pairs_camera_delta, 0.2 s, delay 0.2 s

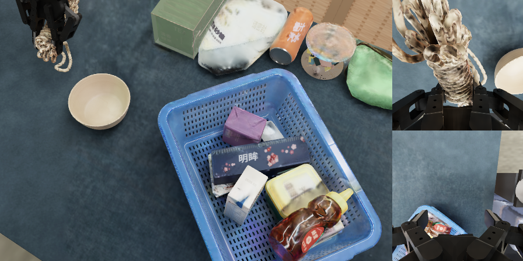R 273 187 430, 1 45 89, -48 78 -39, 85. L -282 -167 841, -21 76 62, 88 43 -22, 31. Camera 782, 0 -45 -89

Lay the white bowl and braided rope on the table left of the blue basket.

L: position x=+3 y=+20 z=+68 rotation rx=-0.5 ry=-0.9 rz=-0.2 grip=-31
